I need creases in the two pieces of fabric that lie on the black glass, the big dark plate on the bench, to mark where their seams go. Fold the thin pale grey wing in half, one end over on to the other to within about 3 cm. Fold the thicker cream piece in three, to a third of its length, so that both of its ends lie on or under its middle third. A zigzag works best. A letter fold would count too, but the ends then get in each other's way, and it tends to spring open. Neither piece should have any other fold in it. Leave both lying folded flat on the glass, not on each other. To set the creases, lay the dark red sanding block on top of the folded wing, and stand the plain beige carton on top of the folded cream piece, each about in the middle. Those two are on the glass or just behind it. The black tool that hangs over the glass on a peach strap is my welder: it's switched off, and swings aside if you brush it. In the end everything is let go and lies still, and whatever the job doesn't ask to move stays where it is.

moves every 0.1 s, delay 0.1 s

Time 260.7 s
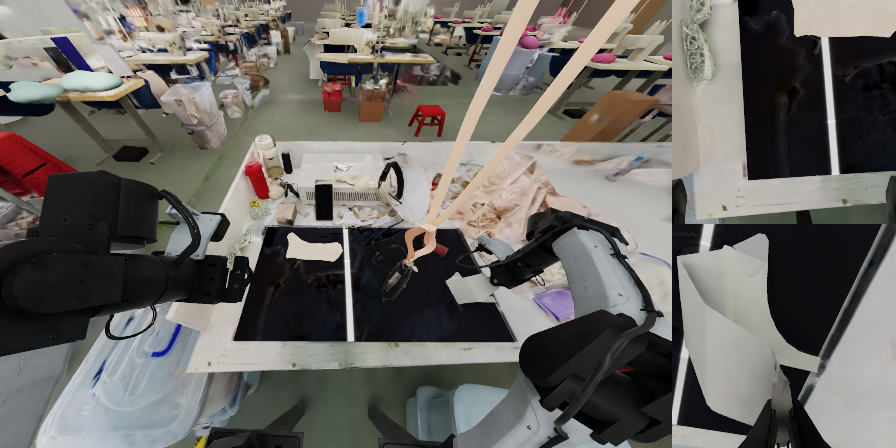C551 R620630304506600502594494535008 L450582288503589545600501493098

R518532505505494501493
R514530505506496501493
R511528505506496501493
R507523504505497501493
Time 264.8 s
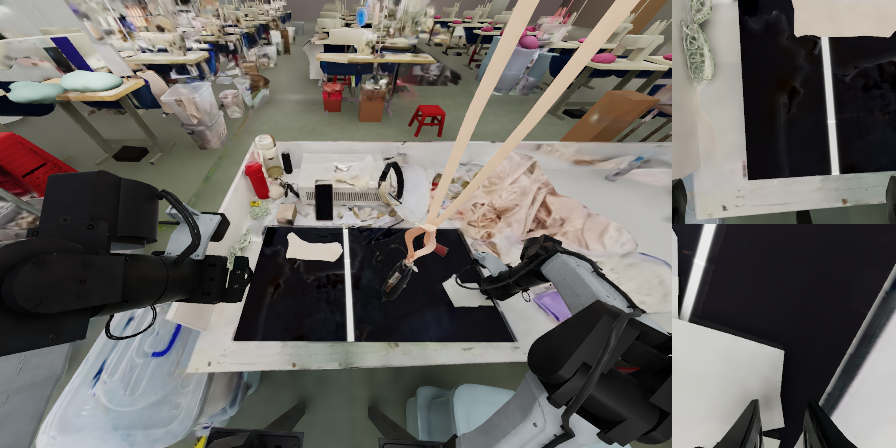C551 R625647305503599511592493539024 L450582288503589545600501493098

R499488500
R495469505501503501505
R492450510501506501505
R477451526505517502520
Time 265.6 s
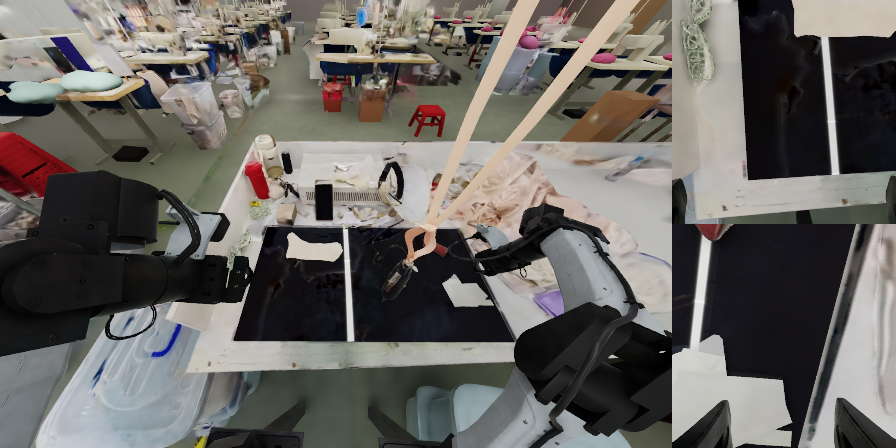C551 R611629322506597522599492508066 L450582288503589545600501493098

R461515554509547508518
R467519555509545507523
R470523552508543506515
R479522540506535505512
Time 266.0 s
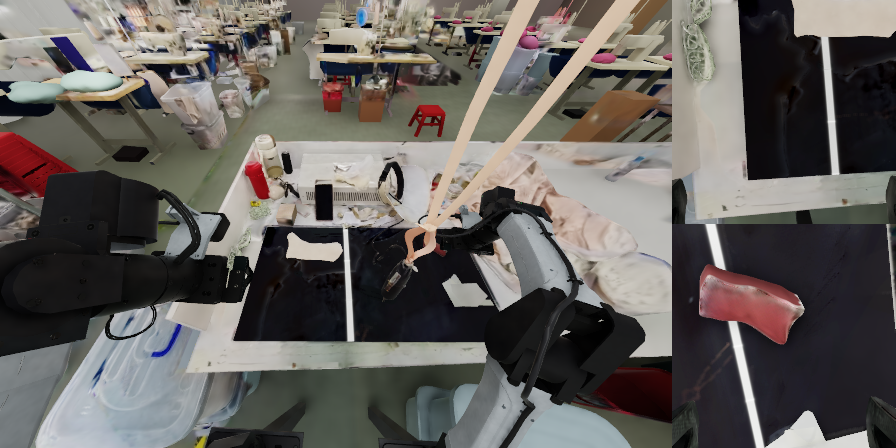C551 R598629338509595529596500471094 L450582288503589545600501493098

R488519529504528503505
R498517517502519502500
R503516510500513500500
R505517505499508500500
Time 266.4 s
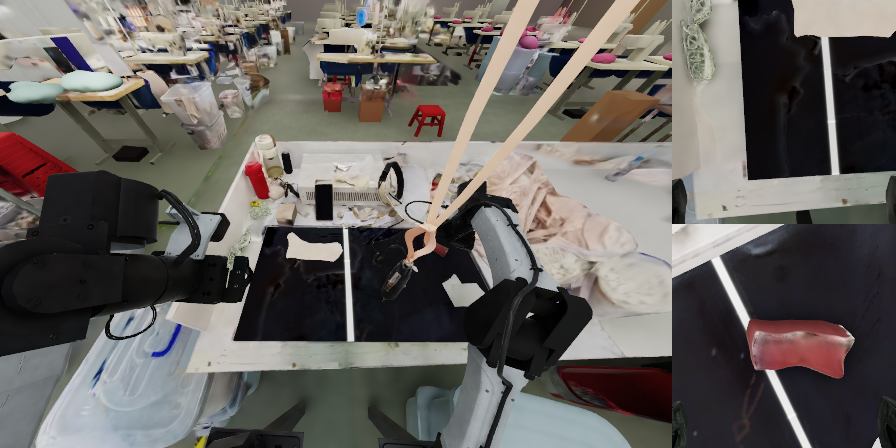C551 R595629343511594531589504456097 L450582288503589545600501493098

R504518504498505499500
R504519503498503499500
R503519503498503499500
R503517503
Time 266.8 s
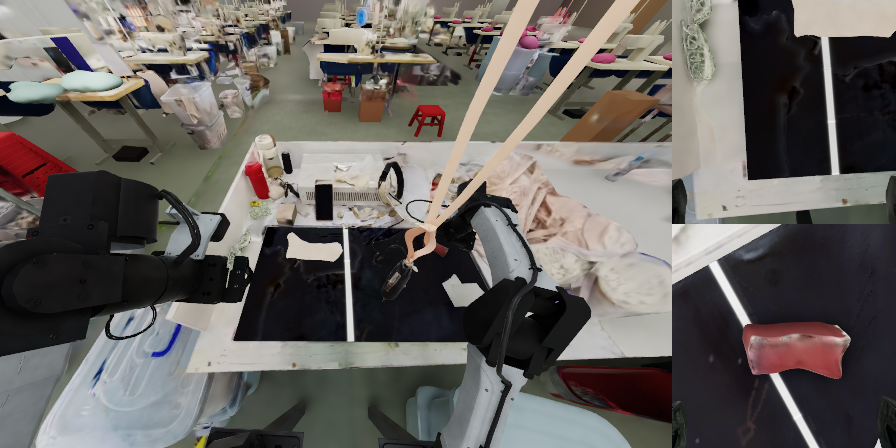C551 R595631343512594530588503453097 L450582288503589545600501493098

R502512502
R501505501
hold
hold
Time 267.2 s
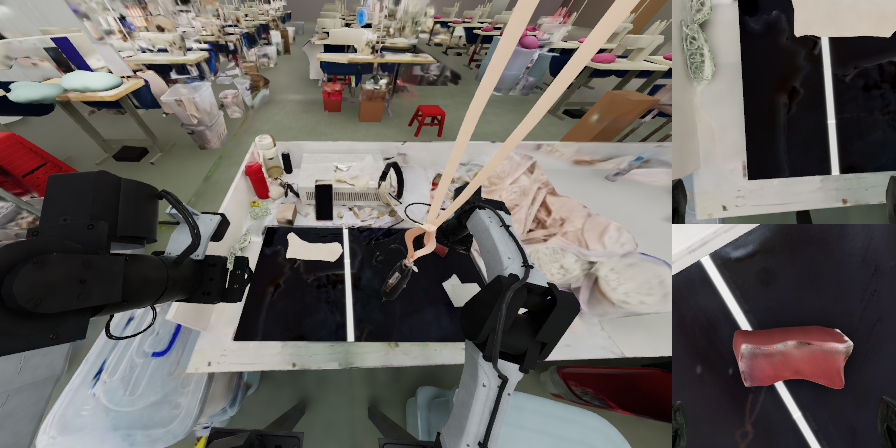C551 R596634344513595529587502452097 L450582288503589545600501493098

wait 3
R501505500498500501500
R504511502496501501500
R506523504494502502500
R507534502491504503500
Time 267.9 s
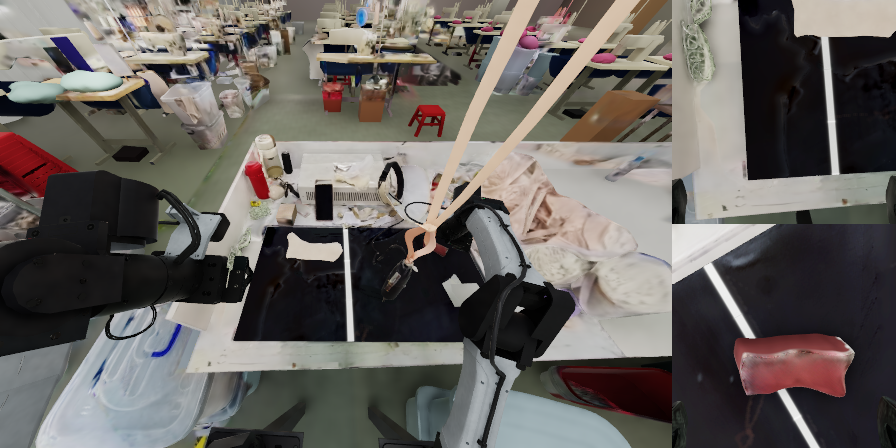C551 R597636346514595529587502451097 L450582288503589545600501493098

R506537497490503503500
R505534493492503503500
R504521490494502502500
R503512492497502502500
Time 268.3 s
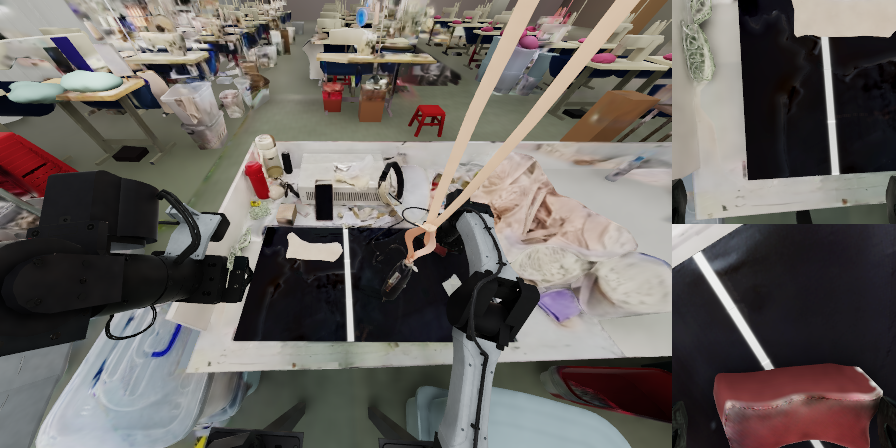C551 R599647347513597522586500449097 L450582288503589545600501493098

R501508496
R500505497
R501502498
R500502498
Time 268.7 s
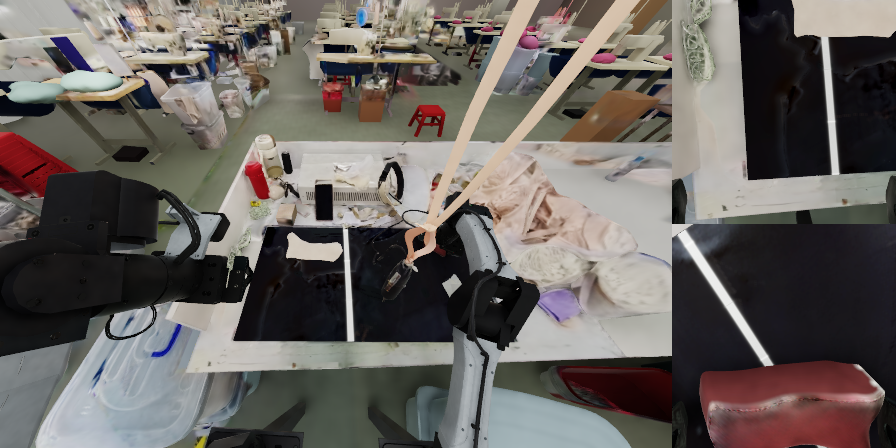C551 R599648347513597521586500449097 L450582288503589545600501493098

R500502498
R500501497
R500501498
R500501498
hold
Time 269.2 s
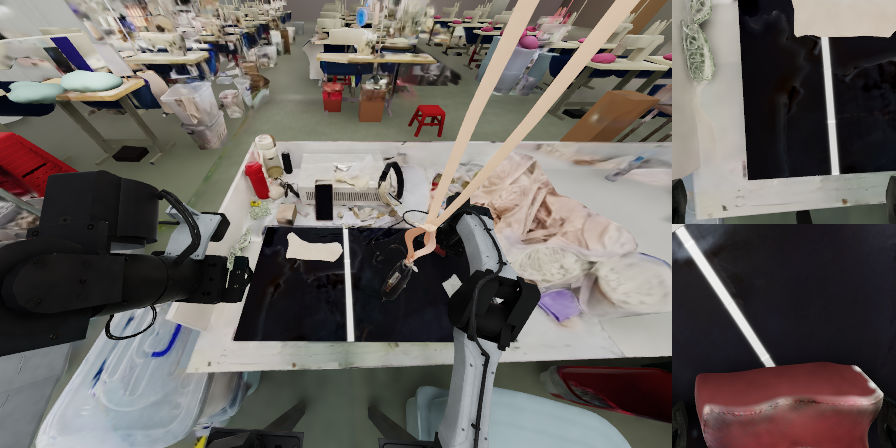C551 R599648346512597521585501448097 L450582288503589545600501493098

hold
hold
R499500499499500500495
R500500499499500500495
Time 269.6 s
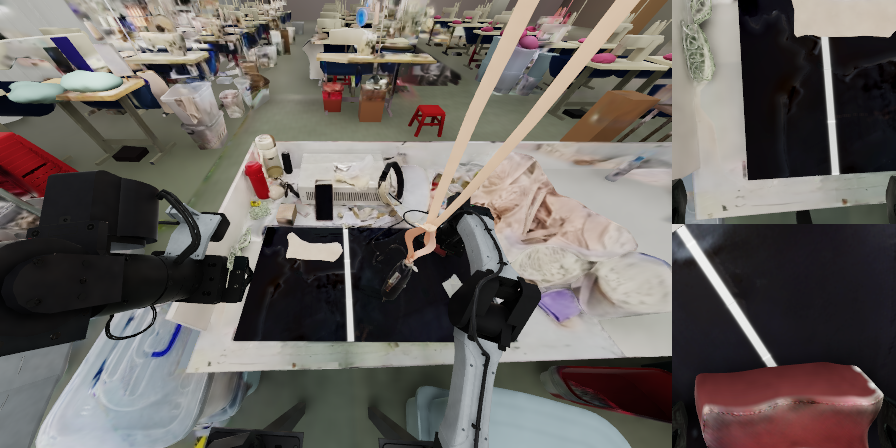C551 R599648346512597521585501448095 L450582288503589545600501493098

R500499499499500499493
R500499500500500499493
R500501500500500500493
R499501501500500500493
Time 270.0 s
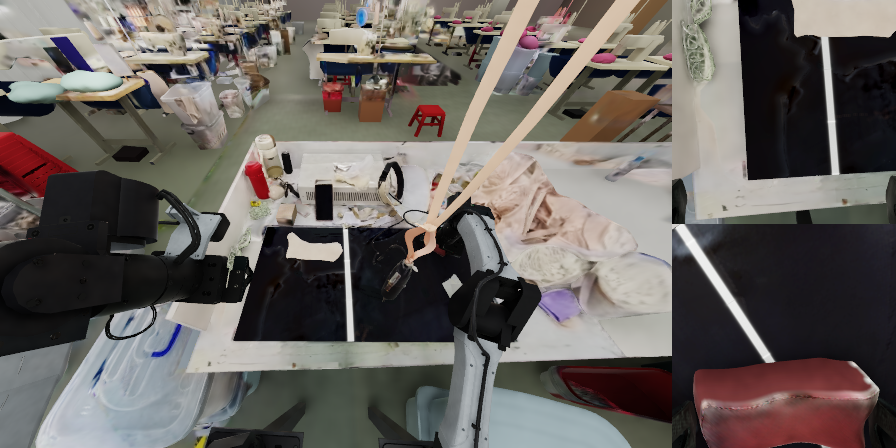C551 R599648346512597521585501448086 L450582288503589545600501493098

R499501501500500500493
R500501501500500500493
R499503500499499500493
R499504499499499500493
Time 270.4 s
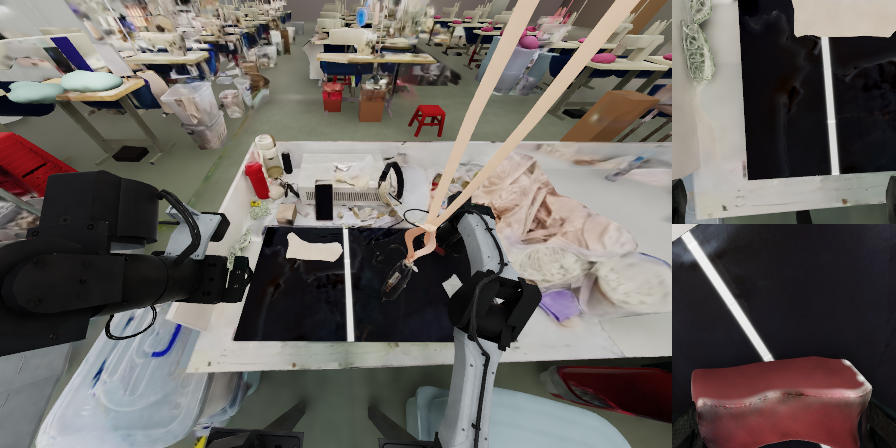C551 R599647346512597522585501448081 L450582288503589545600501493098

R499505498499499500493
R499506498498500500493
R499506498498500500495
R500506497498500500506
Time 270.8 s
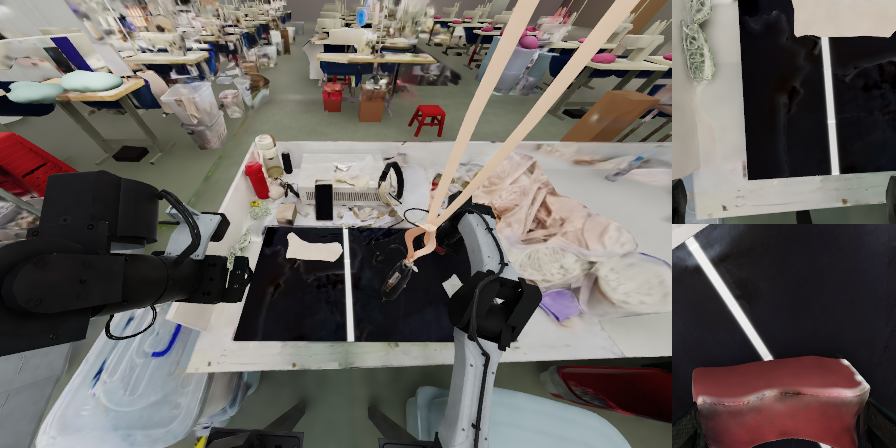C551 R599647347512597522585502448080 L450582288503589545600501493098

R500506497
R500506497
R500506497
R500505497
R500505497
R500505498
R500505498
R500505498
R501505499
R501505499
R500504499
R500504499
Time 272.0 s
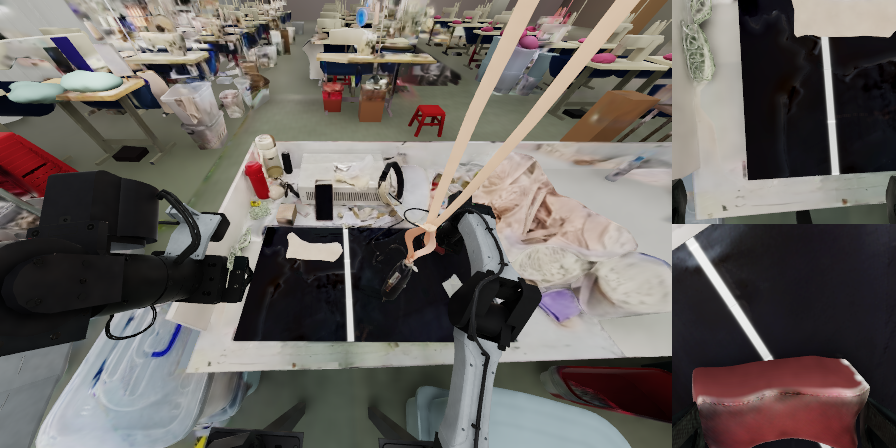C551 R599647347512597522585502448080 L450582288503589545600501493098

R500504499
R501504499
R501504498
R501504499
R500496499501500499500
R500488499503500499500
R502467492507497497500
R504444488512494495500
R509437467512483493500
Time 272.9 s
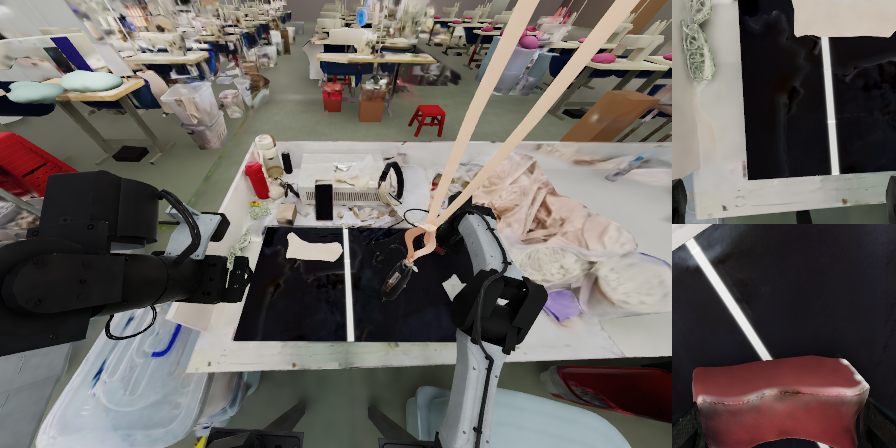C551 R598646341511597521587501451077 L450582288503589545600501493098

R518431455514473491500
R526431454517466491506
R531432461520462490500
R500500500500500500500
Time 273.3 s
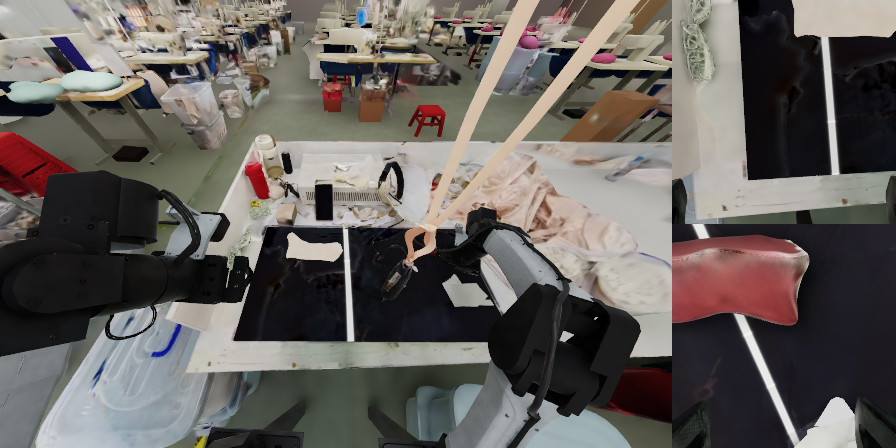C551 R605639318508597522596498471073 L450582288503589545600501493098

R500500500500500500506
R494502508
R496483496504499500500
R507465507510500498506
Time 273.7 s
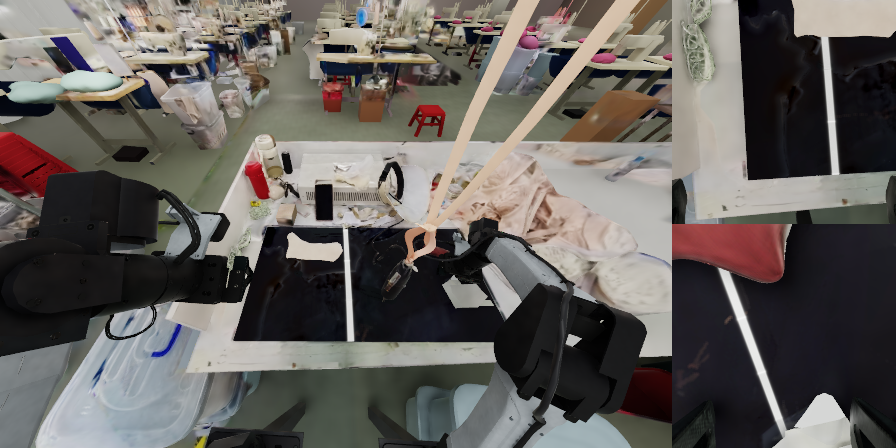C551 R602649317505599512596499471070 L450582288503589545600501493098

R508462512511500497500
R506462512511500497500
R505462513511499497506
R505462512511499497500
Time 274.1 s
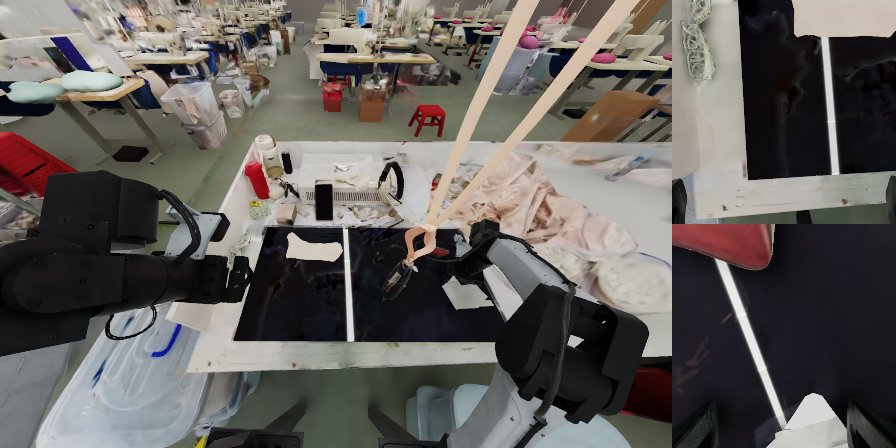C551 R603647317506599514596499471064 L450582288503589545600501493098

R504466512510499497500
R503475510508500498506
R501488507505500499500
R500500502
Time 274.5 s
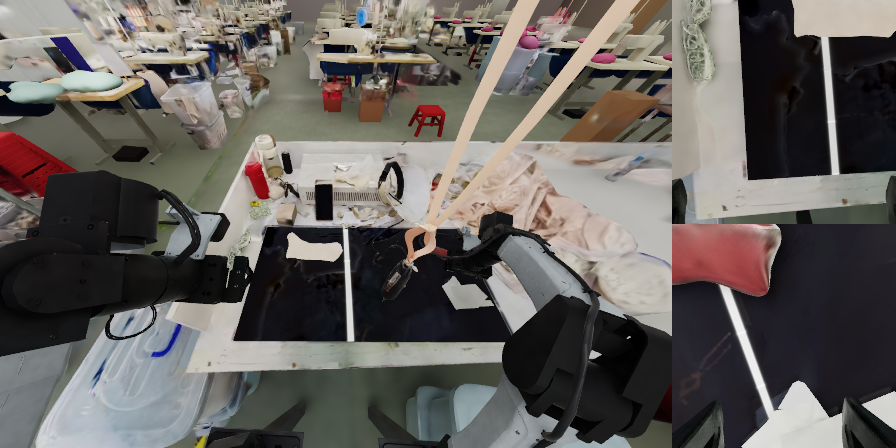C551 R604638320508597522596499471060 L450582288503589545600501493098

R499504500499500500506
R499505499
R499505498
R499505498499500500506
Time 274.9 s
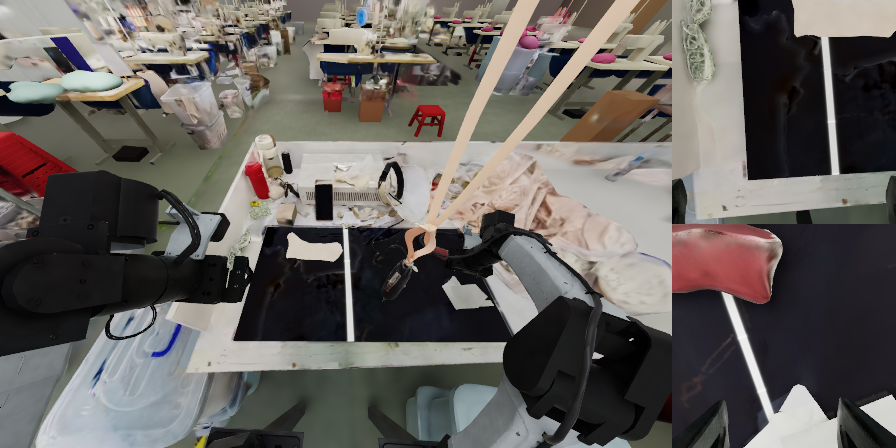C551 R604638320508597523596499471056 L450582288503589545600501493098

R499505498
R499504498
R499504498499500501506
R499504498
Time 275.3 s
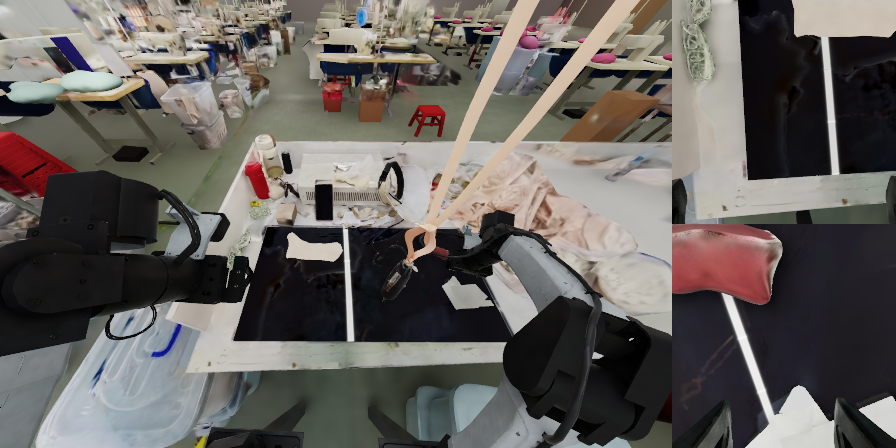C551 R604639320508597523596499471051 L450582288503589545600501493098

R499503498
R500503498499500500506
R500502499
hold
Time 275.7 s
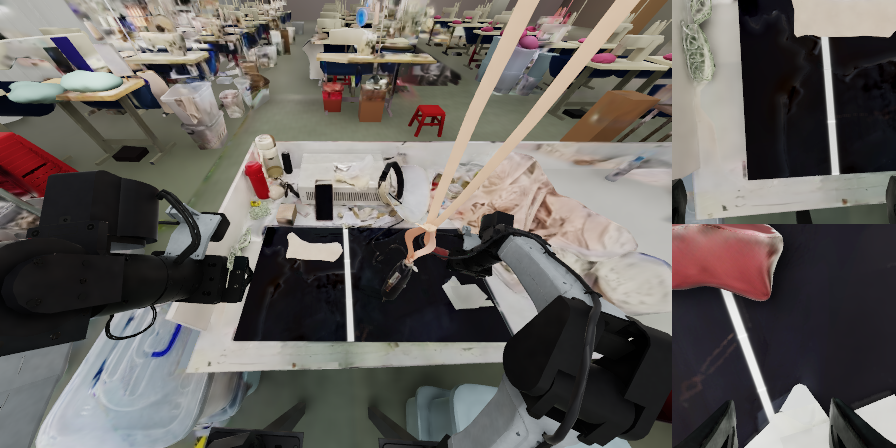C551 R604639320508597522596499471047 L450582288503589545600501493098

R500501500499500500506
hold
hold
R500501500500500500506
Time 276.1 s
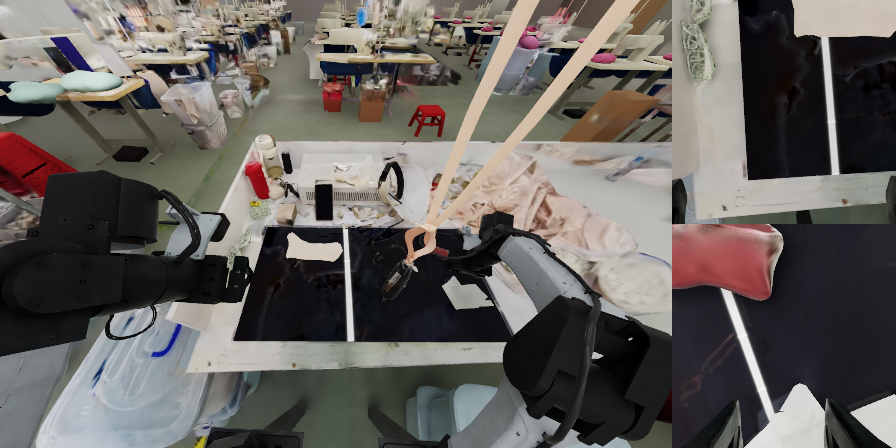C551 R604639320508597522596499471044 L450582288503589545600501493098

R500500500
R500501500
R500501500500500500506
hold
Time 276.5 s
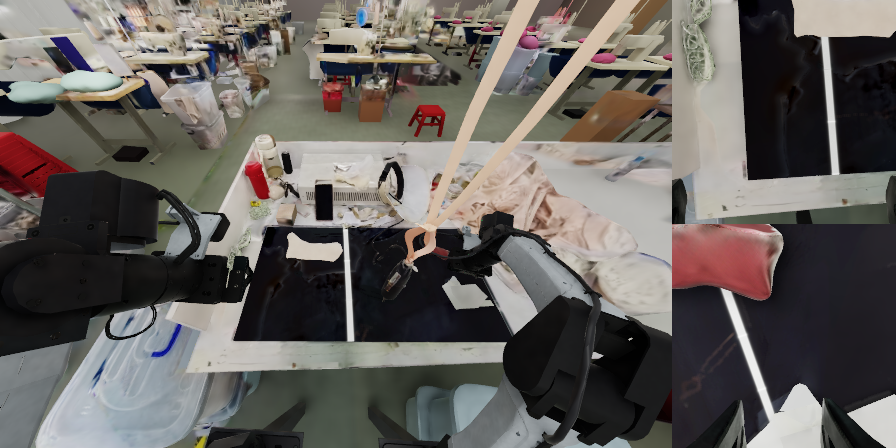C551 R604639320508597522596499471038 L450582288503589545600501493098

hold
R500501500500500500506
R500500500
R500501500
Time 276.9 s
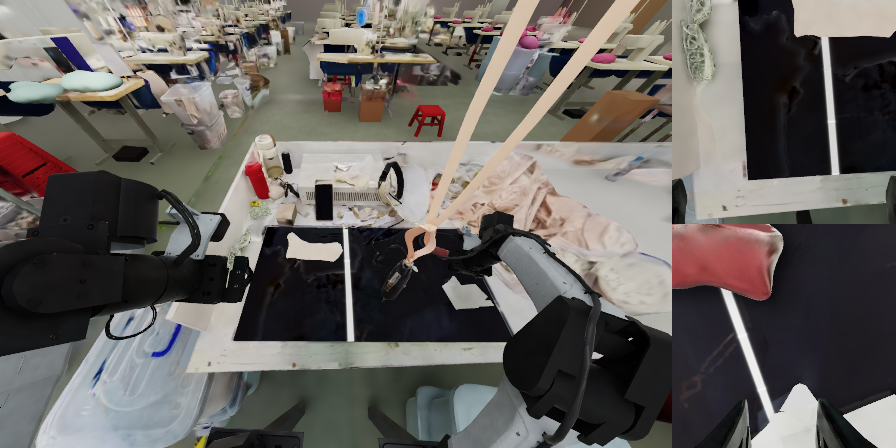C551 R604639320508597522596499471034 L450582288503589545600501493098

R500500500500500500506
R500500500
hold
R500501500500500500506
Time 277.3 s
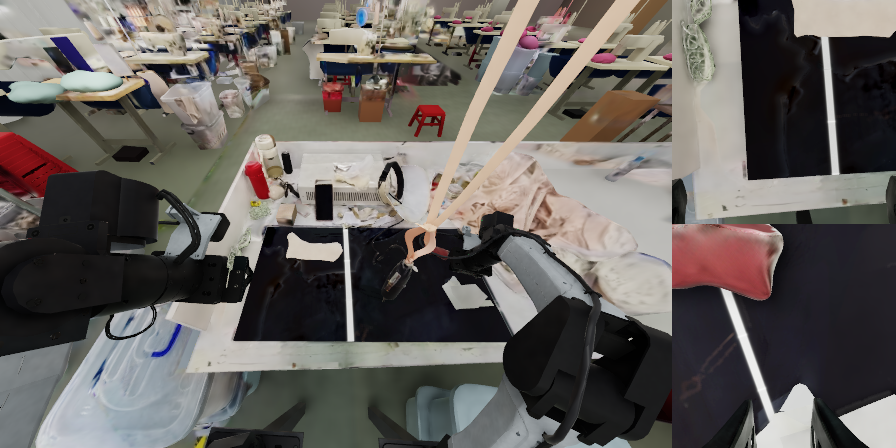C551 R604639320508597522596499471030 L450582288503589545600501493098

hold
hold
R500500500500500500506
hold
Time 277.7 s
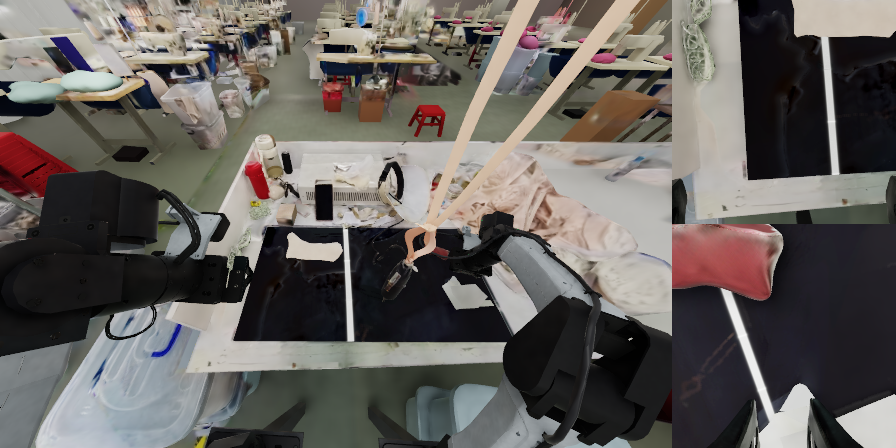C551 R604639320508597522596499471025 L450582288503589545600501493098

hold
R500500500500500500506
hold
hold
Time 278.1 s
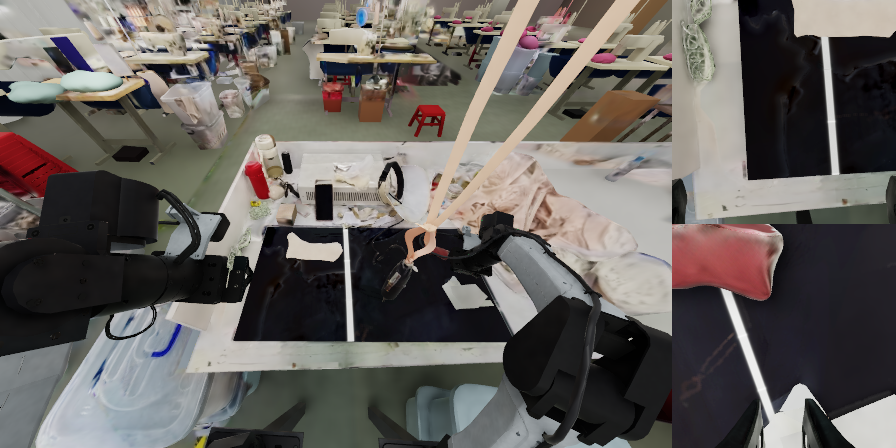C551 R604639320508597522596499471021 L450582288503589545600501493098

R500500500500500500506
hold
hold
R500500500500500500506
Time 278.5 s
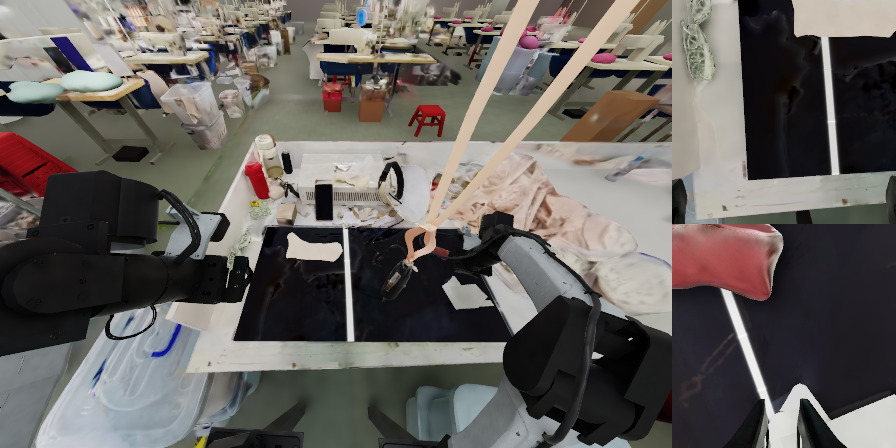C551 R604639320508597522596499471018 L450582288503589545600501493098

hold
hold
R500501500500500500506
hold
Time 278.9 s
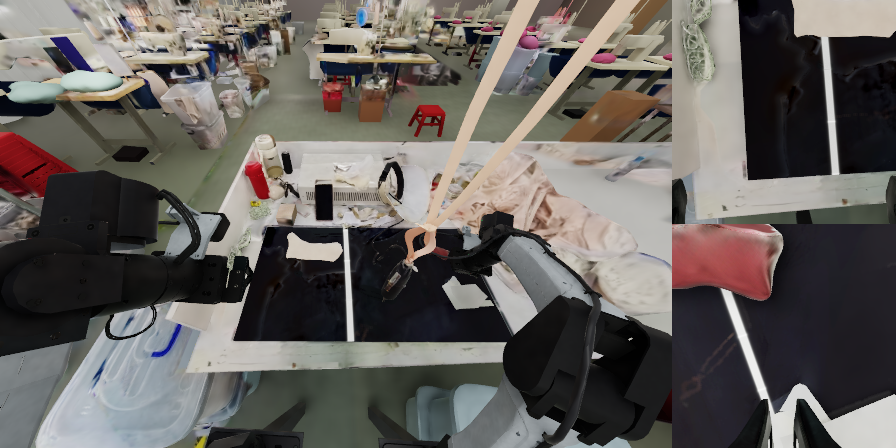C551 R604639320508597522596499471013 L450582288503589545600501493098

hold
R500501500499500500506
hold
hold
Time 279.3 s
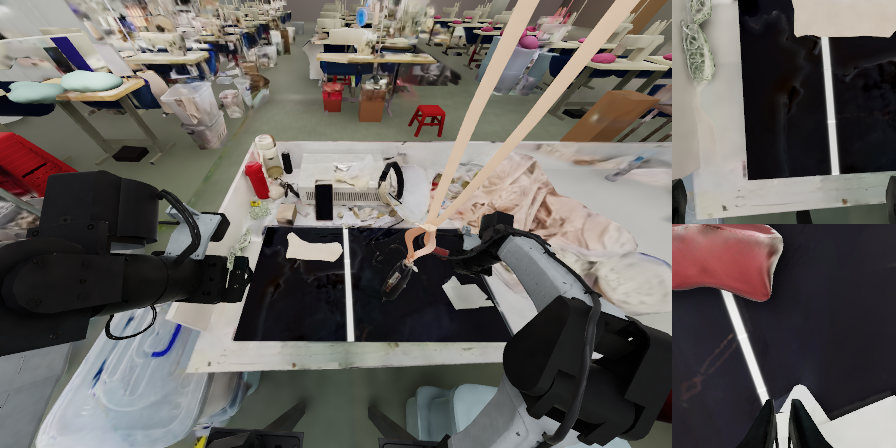C551 R604639320508597522596499471008 L450582288503589545600501493098

R500500500500500500506
hold
hold
R500499500500500500506
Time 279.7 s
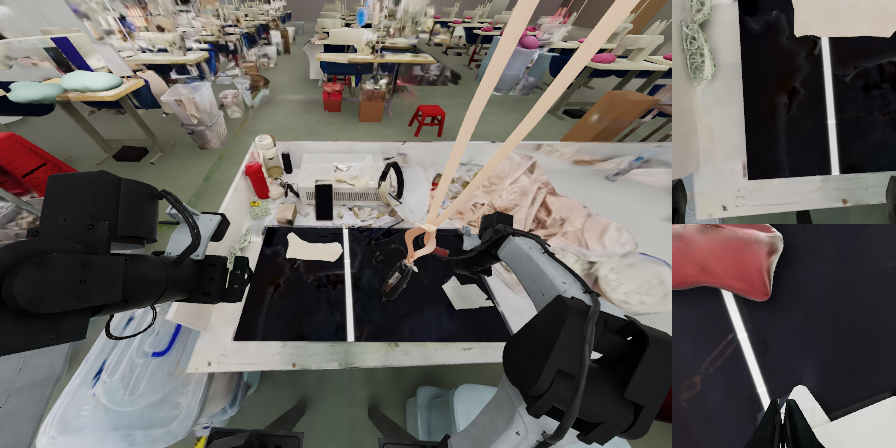C551 R604640320508597522596499471004 L450582288503589545600501493098

hold
hold
R500499500500500500506
hold
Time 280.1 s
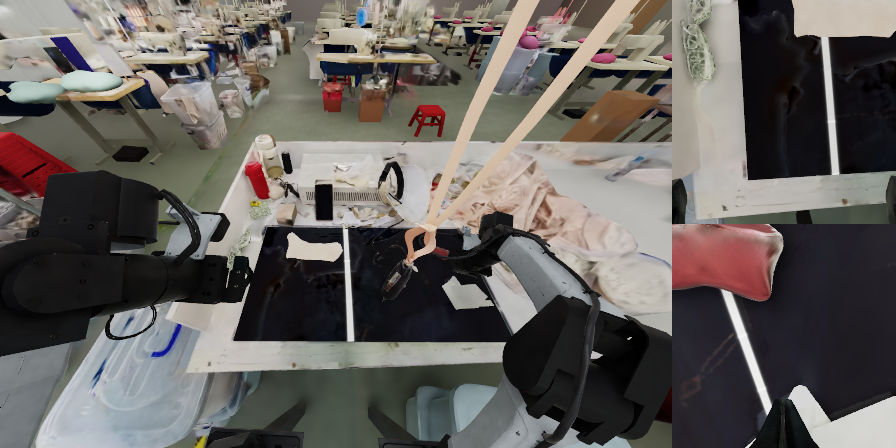C551 R604640320508597522596499471000 L450582288503589545600501493098

hold
hold
R499499503501500500540
R498498506502501500540
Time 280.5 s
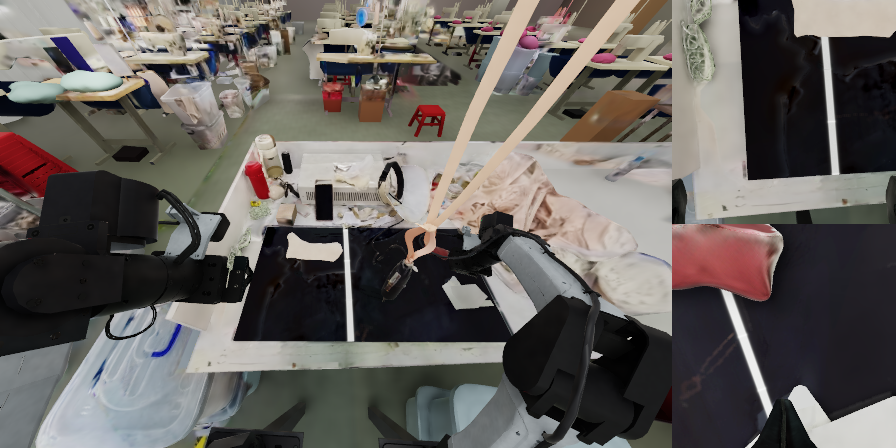C551 R604640320508597522596499471018 L450582288503589545600501493098

R496497515505502499538
R495495523508503498517
R492493534512504497530
R490491542515504497522
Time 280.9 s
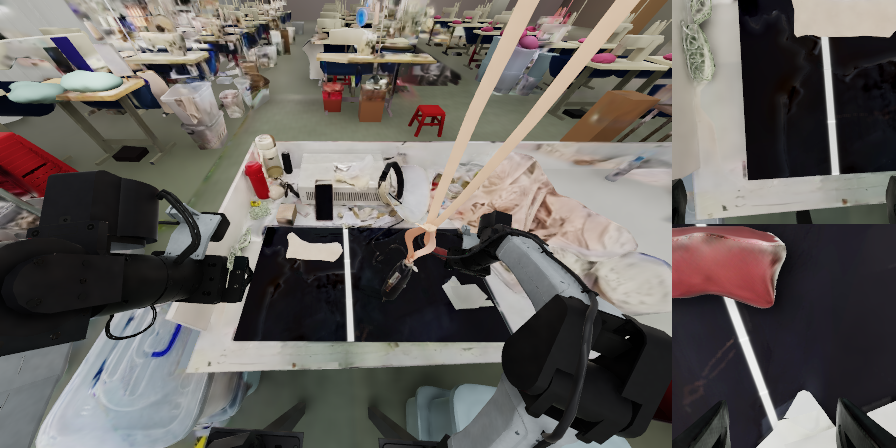C551 R602639323509596525595499469066 L450582288503589545600501493098

R490491543515505497527
R493490541515505497517
R497491533513505497514
R500492526511504498506
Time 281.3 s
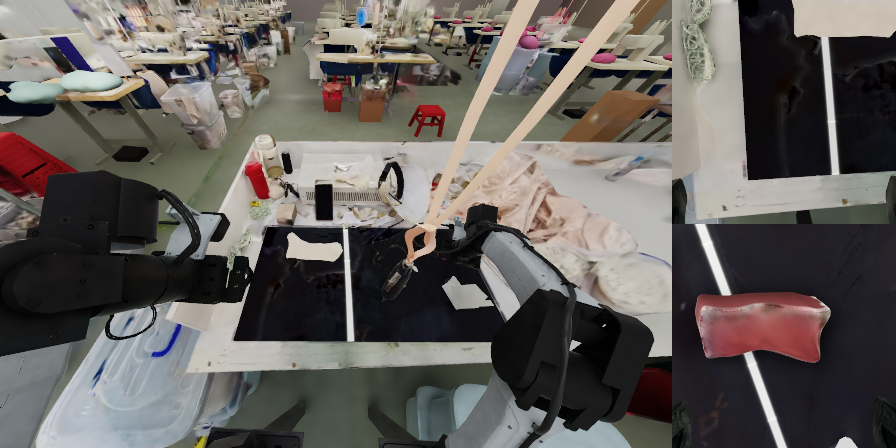C551 R598638333511593535595501468095 L450582288503589545600501493098

R502493519508504498500
R503495514506503498500
R502495511505502498500
R502495510504502499500
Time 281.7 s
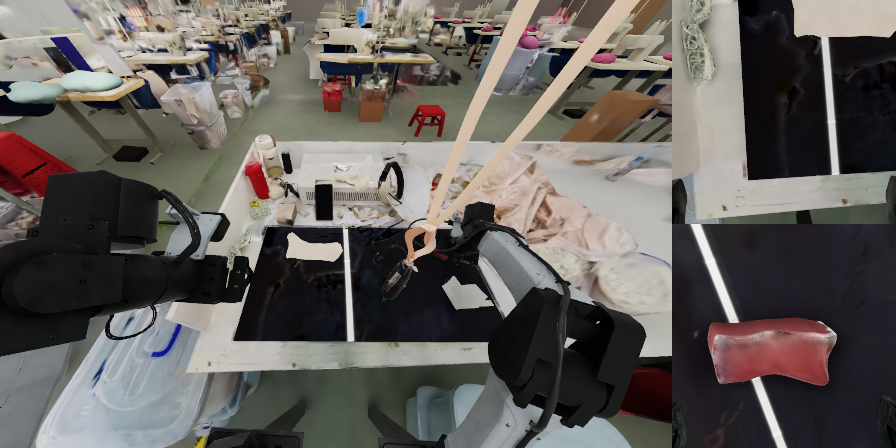C551 R599638335513591538594501465098 L450582288503589545600501493098

R501496509504501499500
R501496509504501499500
R500496507503501499500
R500497505
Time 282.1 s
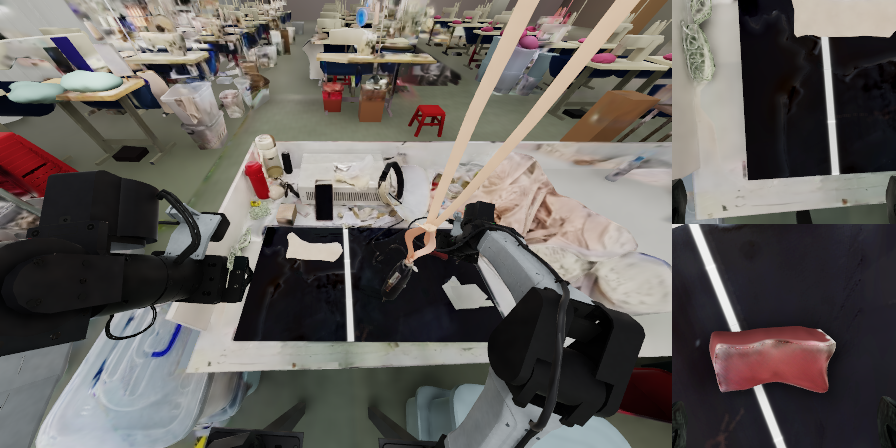C551 R599637336514590541594501465098 L450582288503589545600501493098

R501498503
R501499502
hold
hold
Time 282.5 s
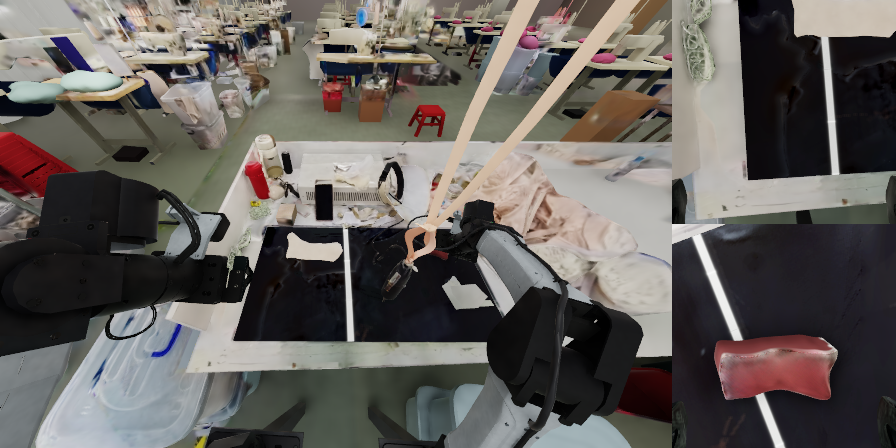C551 R599637337514590541593501464098 L450582288503589545600501493098

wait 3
R500504501
R500508502498500501500
R501517506496501501500
R501524509495502502500
R499530506494502502500
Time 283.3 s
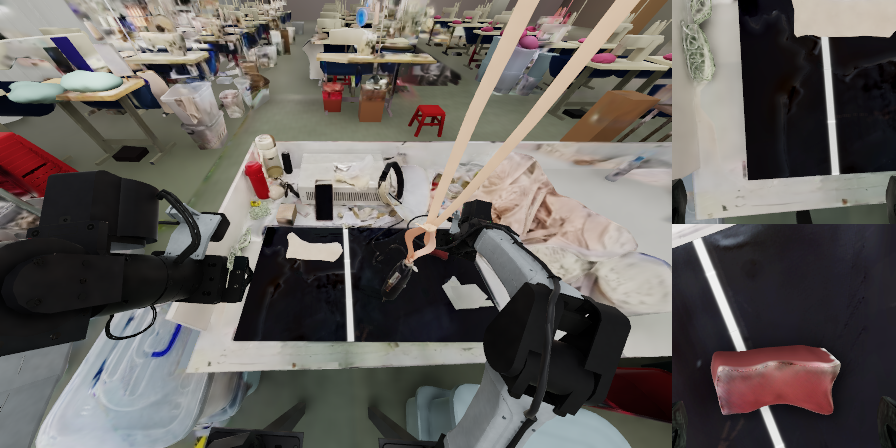C551 R600640341515590541593501463098 L450582288503589545600501493098

R498532502494501502500
R497525499495501501500
R499517500
R500508501
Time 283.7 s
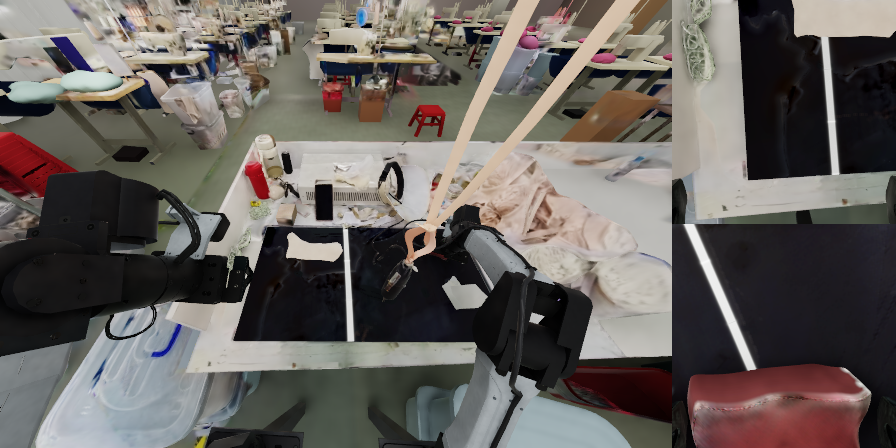C551 R600649341514592536593501462098 L450582288503589545600501493098

R499506501
R499506499
R498506498
R498506498
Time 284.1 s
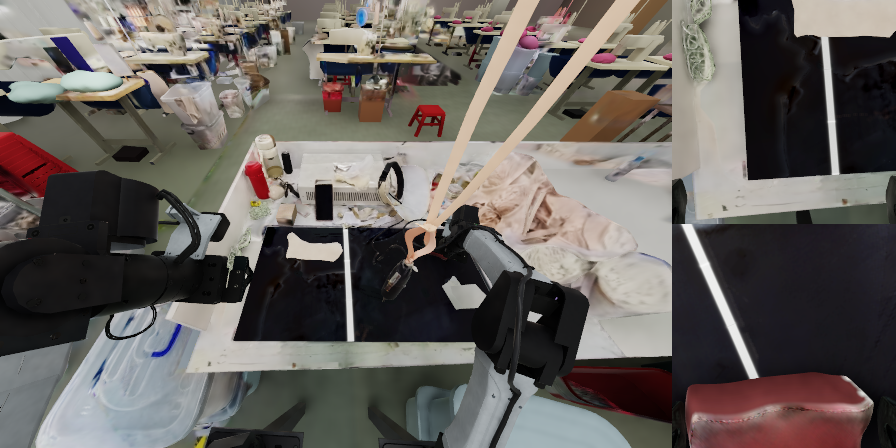C551 R600649342514592537592501462098 L450582288503589545600501493098

R498506497
R498506497
R498506497
R498506497
R498506497
R498506496
R499506496
R499506496
R499505496
R499505496
R499505496498499501495
R499505496498499501495
R499505496498500501493
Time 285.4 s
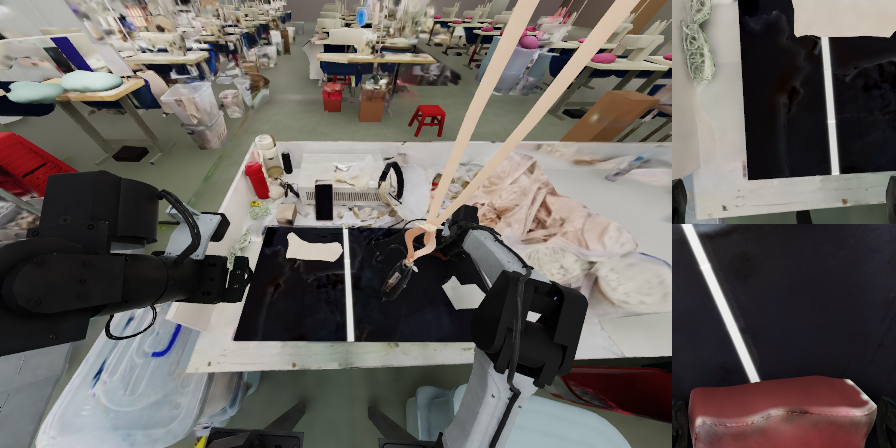C551 R600649343514592538593501462094 L450582288503589545600501493098

R500505496498500501493
R500505495498500501493
R500505495498500501493
R500505495498500501495
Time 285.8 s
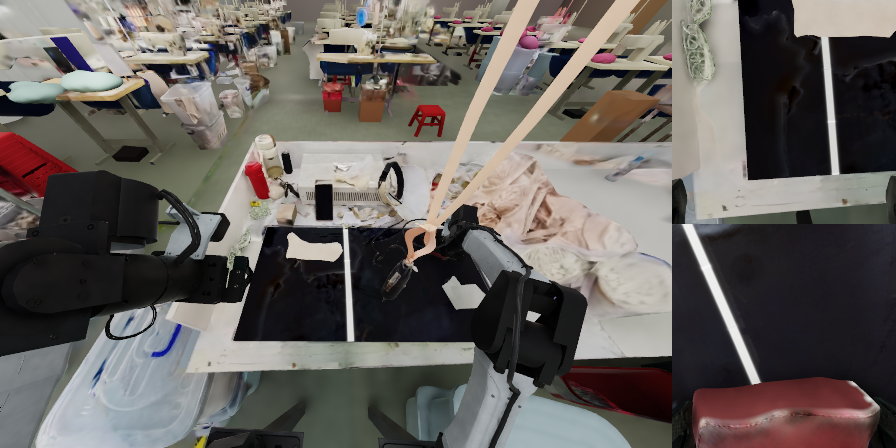C551 R600649343514592538593501462089 L450582288503589545600501493098

R499505496498500501495
R499504496498500501506
R499504496
R499504497
R499504497
R499504497
R499504497
R499504497
R499504497
R499504497
R499504497
R499504497
R499504497
R499504497
R501490505503500499500
R504476512508500498500
R505465517511500497500
R507453521514500496500
R507448523516500495500
R508444525517500495500
R508444525517500495500
R508445525517500495500
R508445525517500495500
R508445525517500495500
R508445524517500495500
R508445524517500495500
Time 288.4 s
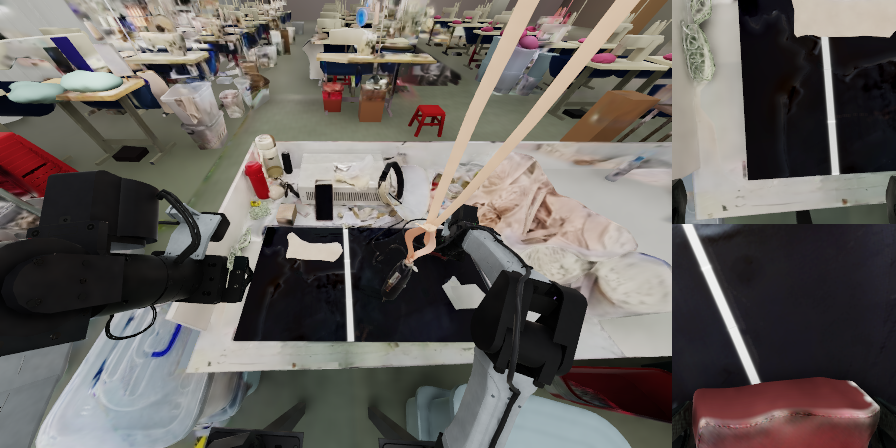C551 R600648344515591539593501462089 L450582288503589545600501493098

R507447523516500495500
R505453519513500496500
R504467513509500497500
R502487504503500499500
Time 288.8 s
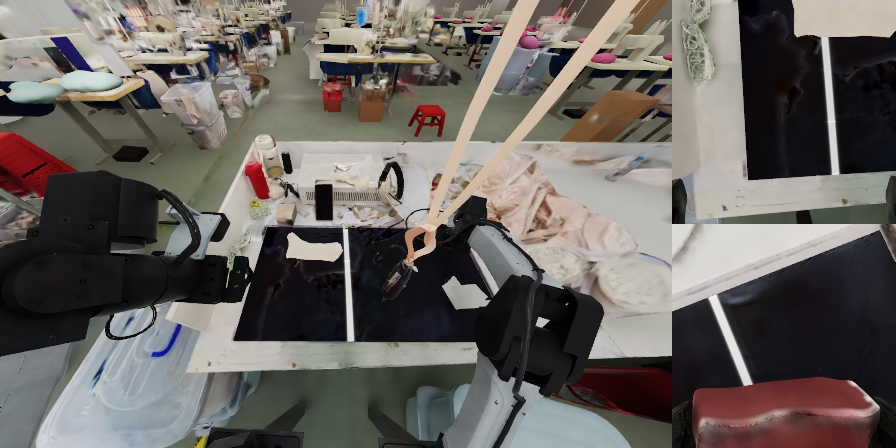C551 R602633350519583552593502463089 L450582288503589545600501493098

R500505498
R498512495496500501500
R498512496497500501500
R499512496497500501500
R499512495497500501500
R499511496497500501500
R498511496497500501500
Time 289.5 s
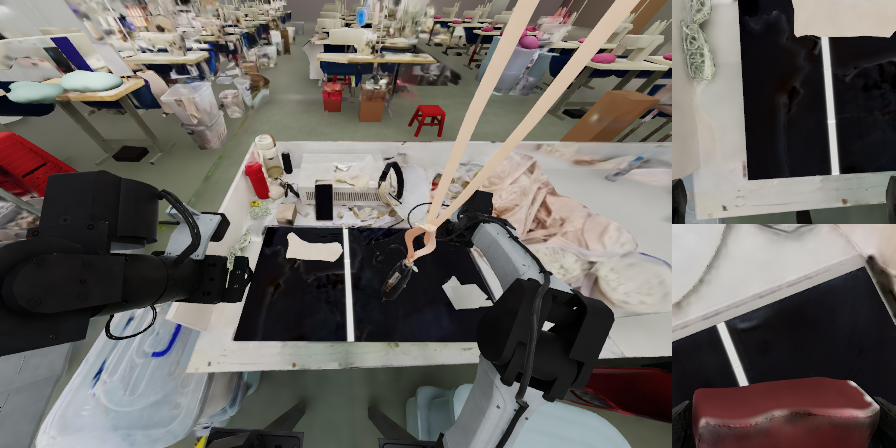C551 R602633350519583553593502463089 L450582288503589545600501493098

R499509497
R499509497
R499508498
R499506499
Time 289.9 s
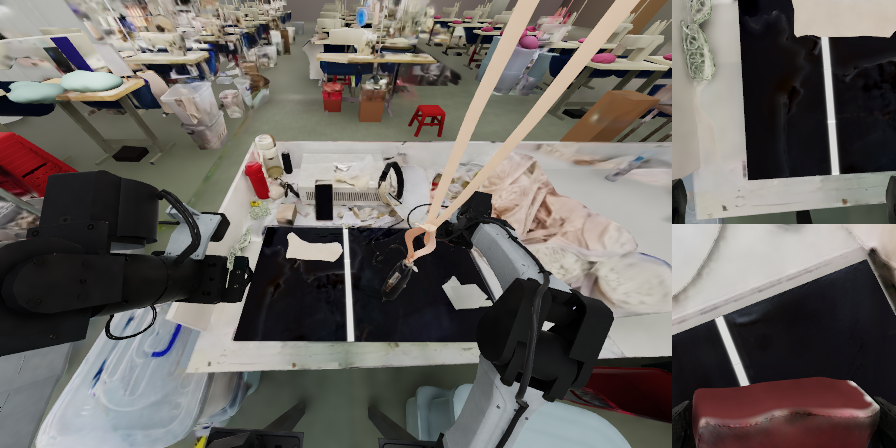C551 R602634349519584551593502463089 L450582288503589545600501493098

R500504499
R500503500
R500501500
hold
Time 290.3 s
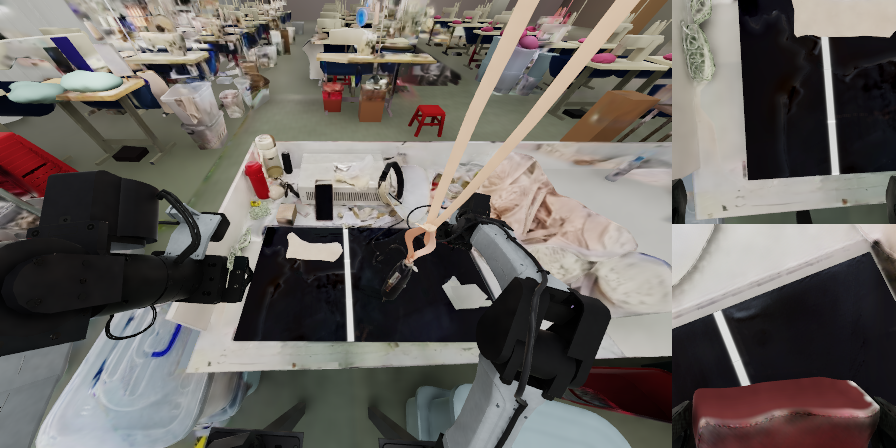C551 R602635349519584551593502462089 L450582288503589545600501493098

hold
R500494500
R500488500
R503481487500496499500
R506472475500492498500
R508471459501487497500
R513466448503484495500
